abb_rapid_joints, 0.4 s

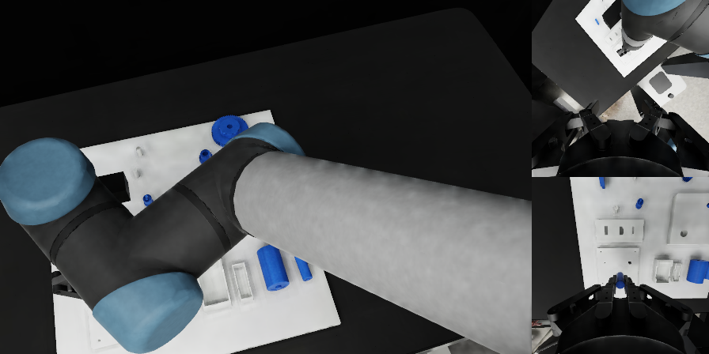R joints -153 -72 112 -130 -90 30, 418 111 84, 0 0 -100, -5 -100 0, 15. L joints -205 -117 116 -88 -89 18, 326 249 324, 1 1 -100, -69 -73 -2, 85. Camera 149 6 757, 48 -16 -86, -30 -95 1
T_ROB_R: MoveAbsJ [-153.2,-71.6,111.5,-130.0,-90.0,29.9], vmax, fine, tool0;
T_ROB_R: g_MoveTo 15.0;
T_ROB_L: MoveAbsJ [-205.1,-117.5,115.5,-88.0,-89.1,18.4], vmax, fine, tool0;
T_ROB_L: g_MoveTo 84.9;

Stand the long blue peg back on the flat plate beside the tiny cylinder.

T_ROB_R: MoveAbsJ [-166.1,-67.4,104.8,-118.6,-90.2,16.6], vmax, fine, tool0;
T_ROB_R: g_MoveTo 0.0;
T_ROB_L: g_MoveTo 85.0;
